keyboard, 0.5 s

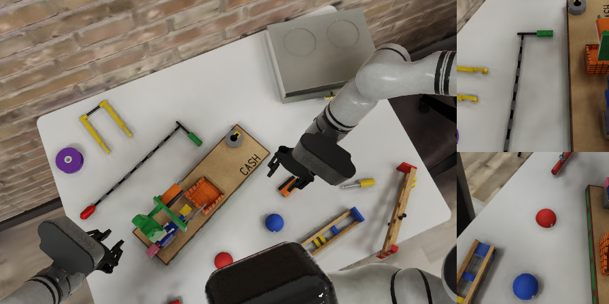R 110 860 191, -36 88 -30, -81 -13 57, 43. L -225 852 65, 24 87 44, 77 11 -63, 25. Camera 990, 0 96 27, 100 0 0

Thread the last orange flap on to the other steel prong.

R> d45 f45 w21 i12 e16 l20 L> x1
